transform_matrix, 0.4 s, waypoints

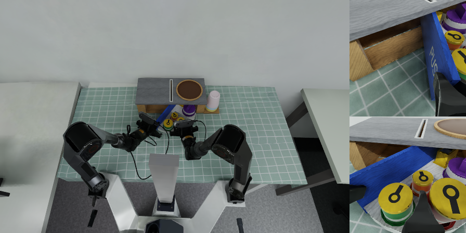R 317 -56 75, 89 23 -40, 25 -97 -1, 44. L 307 70 72, 72 -45 -53, -52 -85 0, 8. Camera -162 -24 914, 52 0 -85, 3 -100 2
right matrix: 0.388 0.246 0.888 0.317 0.091 -0.969 0.229 -0.056 0.917 -0.008 -0.398 0.075; gripper: 0.044
left matrix: 0.448 -0.525 0.724 0.307 -0.274 -0.851 -0.448 0.070 0.851 0.002 -0.525 0.072; gripper: 0.008

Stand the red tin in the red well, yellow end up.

right matrix: 0.395 0.240 0.887 0.316 0.095 -0.971 0.220 -0.060 0.914 -0.003 -0.406 0.070; gripper: 0.000
left matrix: 0.448 -0.525 0.724 0.307 -0.274 -0.851 -0.447 0.069 0.851 0.002 -0.525 0.072; gripper: 0.002
